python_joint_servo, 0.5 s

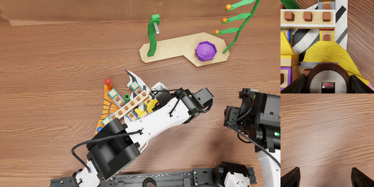R joints -11 50 45 -59 -3 -2, 211 -295 173, 47 -9 -88, -18 -98 0, 60. L joints -60 118 95 -69 -28 -97, 268 -44 112, 38 27 -89, 59 -81 0, 51. Camera 44 46 888, 34 -2 -94, -6 -100 0
right.servo_j([-0.197, 0.871, 0.783, -1.028, -0.049, -0.028])
right.gripper.move(0.060)
left.servo_j([-1.045, 2.068, 1.660, -1.199, -0.496, -1.692])
left.gripper.move(0.051)

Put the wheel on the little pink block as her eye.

right.servo_j([-0.196, 0.861, 0.785, -1.025, -0.047, -0.027])
left.servo_j([-1.043, 2.067, 1.633, -1.179, -0.496, -1.701])
left.gripper.move(0.009)
